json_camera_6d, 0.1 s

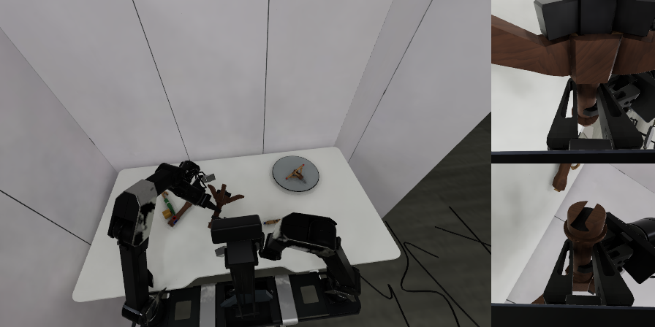R -111 206 768, -78 -29 56, -44 -39 -81, 22. L -108 175 778, 75 55 38, 50 -9 -86, 22. Camera 809, -3 -66 -75
{"right": {"position": [-0.111, 0.206, 0.768], "rotation": [-0.450, 0.875, -0.180, -0.437, -0.392, -0.810], "gripper": 0.022}, "left": {"position": [-0.108, 0.175, 0.778], "rotation": [0.433, -0.833, 0.344, 0.505, -0.093, -0.858], "gripper": 0.022}}

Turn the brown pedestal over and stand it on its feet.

{"right": {"position": [-0.112, 0.204, 0.768], "rotation": [-0.449, 0.875, -0.181, -0.436, -0.392, -0.810], "gripper": 0.000}, "left": {"position": [-0.108, 0.175, 0.778], "rotation": [0.435, -0.831, 0.346, 0.504, -0.093, -0.859], "gripper": 0.001}}
